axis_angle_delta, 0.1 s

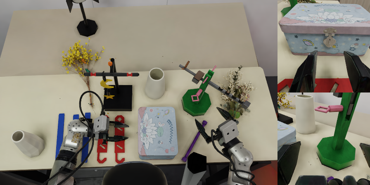R 283 -248 107, 89 42 -16, 44 -89 11, 82. L 257 35 53, -4 -98 -20, -100 4 1, 35. Camera -9 -3 864, 46 -2 -89, -5 -100 -1

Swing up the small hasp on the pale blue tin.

right position: 0.4 -1.6 0.3; rotation: 0.11 -0.80 -0.59 4.9
left position: 0.0 0.0 0.0; rotation: 0.92 -0.33 -0.19 0.1; gripper: 3.4
